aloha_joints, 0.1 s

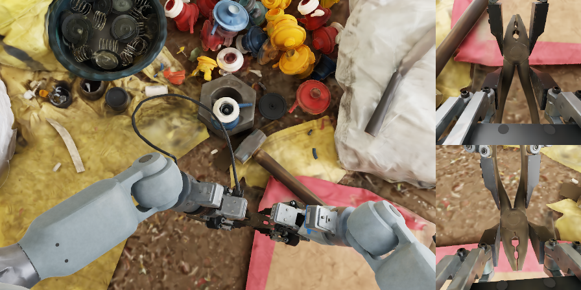R joints -58 54 -18 88 -8 -8 -47, 265 -15 97, -2 65 -76, 100 3 0, 33. L joints 64 -56 10 -94 15 17 49, 264 19 102, 3 -59 -81, -100 -4 0, 33. Camera 115 43 1222, 26 6 -96, 23 -97 0
[1.116, -0.980, 0.183, -1.635, 0.267, 0.299, 0.853, 0.33, -1.004, 0.942, -0.310, 1.537, -0.139, -0.144, -0.825, 0.33]

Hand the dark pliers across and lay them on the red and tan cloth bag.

[1.118, -0.979, 0.183, -1.635, 0.267, 0.300, 0.853, 0.60, -1.002, 0.943, -0.310, 1.535, -0.139, -0.144, -0.827, 0.00]
